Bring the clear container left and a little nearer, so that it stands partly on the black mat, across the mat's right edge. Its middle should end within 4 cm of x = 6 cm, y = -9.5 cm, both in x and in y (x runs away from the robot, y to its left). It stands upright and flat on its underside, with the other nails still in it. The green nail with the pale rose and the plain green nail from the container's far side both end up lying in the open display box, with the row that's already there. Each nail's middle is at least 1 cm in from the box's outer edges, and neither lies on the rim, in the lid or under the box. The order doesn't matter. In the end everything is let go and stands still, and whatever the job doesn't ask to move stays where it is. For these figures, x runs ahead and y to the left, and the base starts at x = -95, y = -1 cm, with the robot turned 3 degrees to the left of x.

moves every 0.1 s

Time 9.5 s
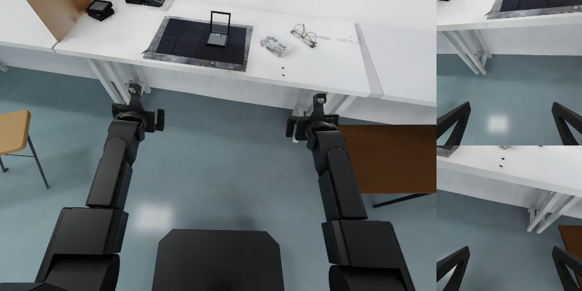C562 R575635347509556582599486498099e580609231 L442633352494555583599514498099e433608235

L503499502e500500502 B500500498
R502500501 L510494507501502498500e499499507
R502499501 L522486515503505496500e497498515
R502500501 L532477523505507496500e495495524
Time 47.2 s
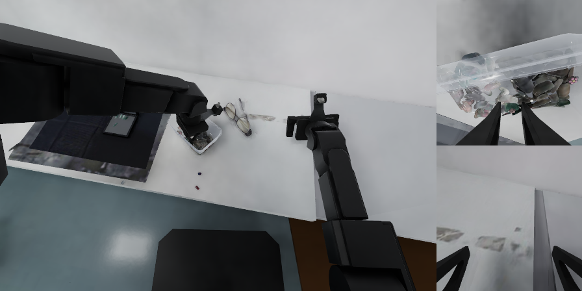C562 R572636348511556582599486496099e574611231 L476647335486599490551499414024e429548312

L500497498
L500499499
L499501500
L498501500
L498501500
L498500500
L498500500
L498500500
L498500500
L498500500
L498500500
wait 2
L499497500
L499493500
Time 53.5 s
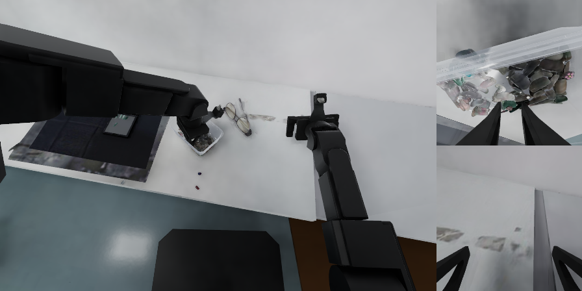C562 R572636348511556582599486496099e574611231 L476647332486598490550498414024e428548312

L501494502
L500496503
L500498503
L500499503
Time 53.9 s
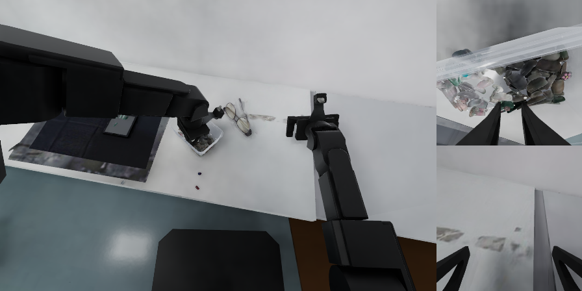C562 R572636348511556582599486496099e574611231 L476647331486598490551498414024e428548312

L499499504
L498498504
L499498503
L498498504
L499498504
L498498504
L498498504
L499498504
L500498503
L499498503
L499498503
L500499502
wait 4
L499500503
L499500504
L499500505
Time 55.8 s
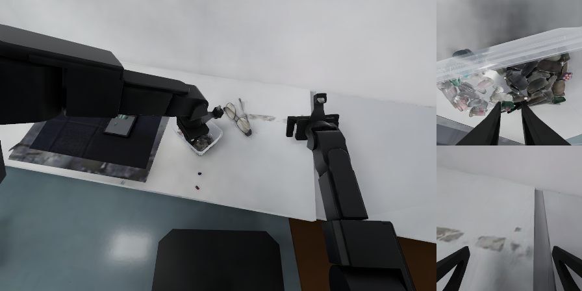C562 R572636348511556582599486496099e574611231 L476647332486598490551498414025e428548312

L499500504
L500500502
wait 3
L501497500
L501495500
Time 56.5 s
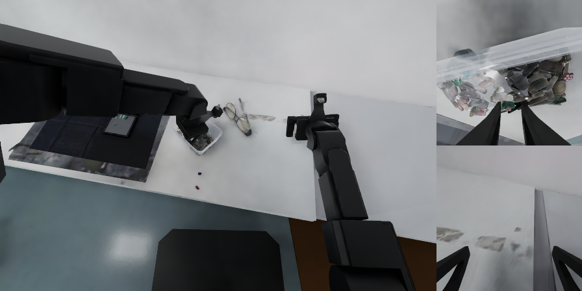C562 R572636348511556582599486496099e574611231 L475647333485598490551499414025e428548312

L502494501
L502495501
L502498500500500499496
L502500500
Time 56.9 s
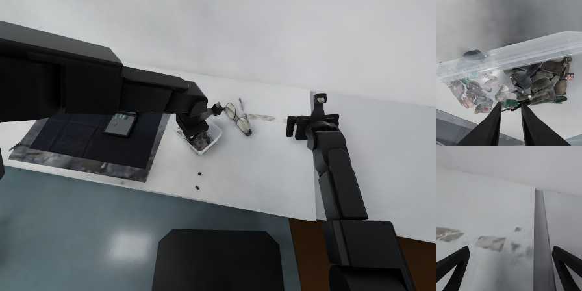C562 R572636348511556582599486496099e574611231 L475646334485598491551500414023e428547312

L502502500
L502503499
L501503499
L502502498
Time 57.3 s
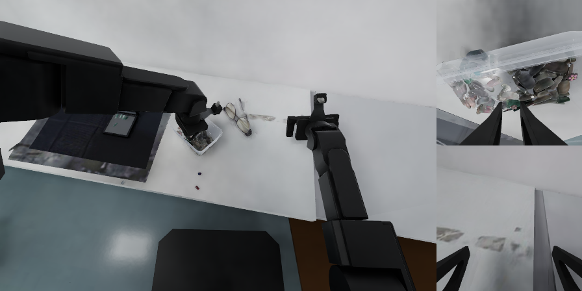C562 R572636348511556582599486496099e574611231 L475646335485598491552500414021e428547312

L502502498
L503502497
L502501498
L502501498
L502501498
L502501498
L502502497
L502501498
L501501498
hold
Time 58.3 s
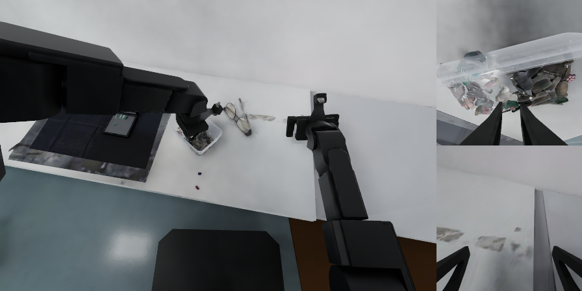C562 R572636348511556582599486496099e574611231 L475646334486599491551499414021e429548312

hold
L500501499
L500502499
L500503498
L500503498
L500502499
L500502499
L499501499
L499501499
L499502499
L499502498
L499503498
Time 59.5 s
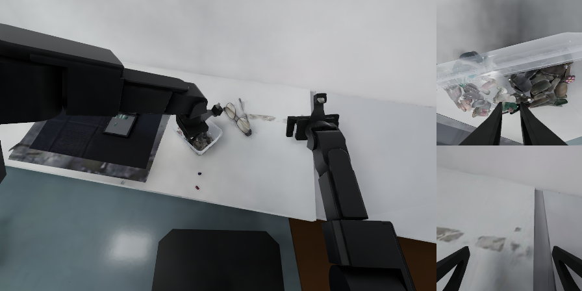C562 R572636348511556582599486496099e574611231 L476647334486599490552499414021e429548312

L499504499
L499503499
L498502500
L498502500
L498502500
L498502500
L499502500
L499502499
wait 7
L499501500
hold
hold
hold
hold
hold
L499501500500500500491
